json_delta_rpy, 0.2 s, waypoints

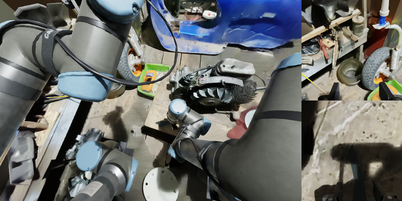R 273 -15 10, 1 1 -100, -95 -32 -1, 48. L 383 270 547, 43 59 -68, 80 -60 -1, 62. Camera 76 -5 850, 35 18 -92, 21 -97 -11

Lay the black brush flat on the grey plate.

{"right": {"position": {"x": 0.0, "y": 0.0, "z": -1.1}, "rotation": {"roll": 0.1, "pitch": -0.1, "yaw": 0.1}, "grip": 0.54}, "left": {"position": {"x": 0.0, "y": -0.2, "z": 0.1}, "rotation": {"roll": -0.2, "pitch": 0.0, "yaw": -0.2}, "grip": 0.70}}
